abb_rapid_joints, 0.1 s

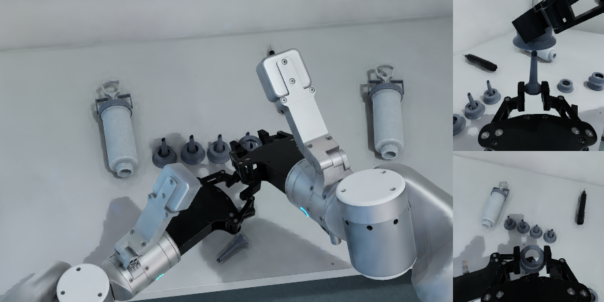R joints 47 21 -49 -101 76 49 -46, 569 -3 187, 77 35 -53, 41 -91 0, 31. L joints -38 32 61 -74 -47 -12 -15, 571 4 103, 63 -77 -3, -77 -63 -1, 20. Camera 110 57 802, 59 -4 -81, -6 -100 0
T_ROB_R: MoveAbsJ [47.2,21.2,-49.5,-100.6,75.7,49.3,-46.4], vmax, fine, tool0;
T_ROB_R: g_MoveTo 30.9;
T_ROB_L: MoveAbsJ [-37.6,31.8,60.6,-74.4,-47.3,-12.4,-15.1], vmax, fine, tool0;
T_ROB_L: g_MoveTo 20.1;

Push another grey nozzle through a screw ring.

T_ROB_R: MoveAbsJ [47.0,21.5,-49.9,-100.2,75.2,48.7,-45.6], vmax, fine, tool0;
T_ROB_R: g_MoveTo 19.6;
T_ROB_L: MoveAbsJ [-37.6,31.9,60.4,-74.8,-47.4,-12.0,-15.0], vmax, fine, tool0;
T_ROB_L: g_MoveTo 0.0;
